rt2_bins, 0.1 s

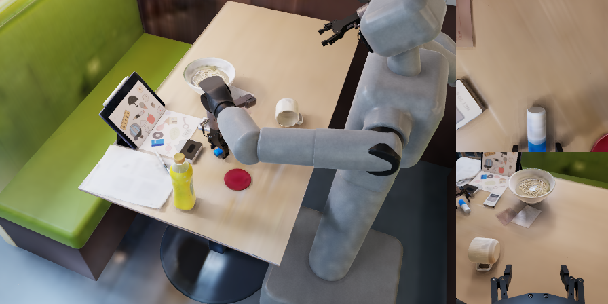R 250 -435 258, 76 31 -57, 36 -93 -2, 71. L 476 25 22, -2 -5 -100, -88 47 0, 56. Camera 90 895 1090, 25 -61 -75, -93 -37 0

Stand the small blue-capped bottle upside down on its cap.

0 128 128 128 128 128 128 0 129 128 128 130 127 128 200
